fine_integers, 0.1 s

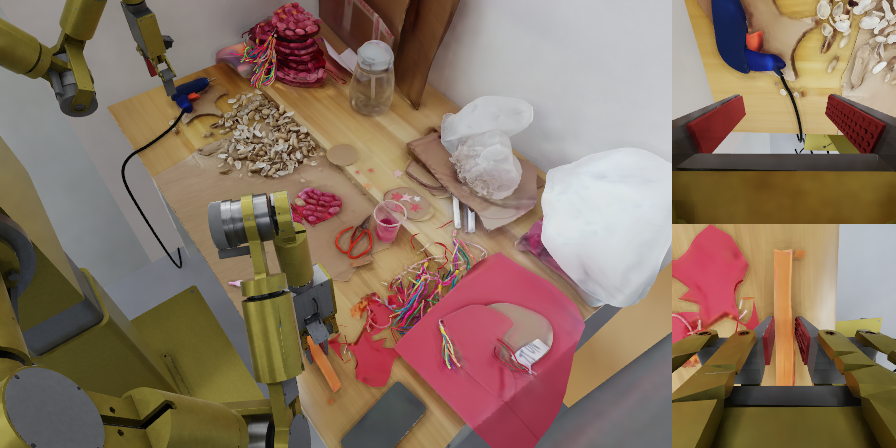R 344 -315 16, -2 -17 -98, -100 9 0, 22. L 407 439 104, -1 0 -100, 2 -100 0, 83. Camera 182 -609 857, 34 48 -81, 81 -58 0
34384,-31523,1566,20234,-22222,1738,2230,40719,43903,10441,-31367,-385,111,8300

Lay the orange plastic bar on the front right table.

34331,-31625,305,20237,-22191,1743,1837,40708,43898,10440,-31374,-391,96,8300
